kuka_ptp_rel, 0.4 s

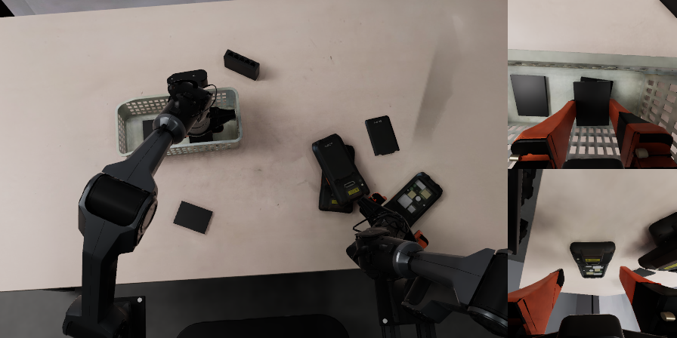R joints 53 81 -13 -45 49 -40, 150 -296 54, 35 -47 -81, 79 61 -1, 89. L joints -30 127 -90 3 53 -33, 400 98 30, 13 1 -99, 8 -100 0, 52. Camera 2 17 1105, 26 -3 -96, -10 -99 0

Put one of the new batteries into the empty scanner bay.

R: GRIP(89.0)
L: PTP_REL {A1 0.02, A2 0.07, A3 -0.40, A4 -0.02, A5 0.26, A6 0.03}
L: GRIP(31.8)
